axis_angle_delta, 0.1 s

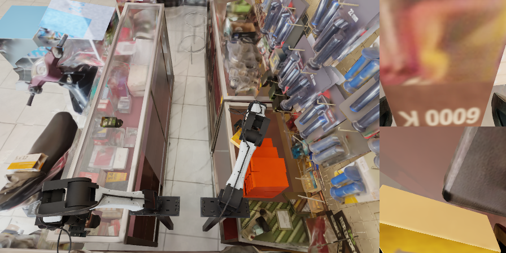R 438 -313 17, -15 13 -98, -67 -74 1, 93. L -55 458 72, 2 -13 -99, 100 -3 3, 88. Camera -154 13 1119, 51 0 -86, 2 -100 2

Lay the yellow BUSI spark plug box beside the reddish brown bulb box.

right gripper: 8.5
left position: -0.1 0.8 1.5; rotation: 1.00 0.09 0.00 1.6; gripper: 8.8
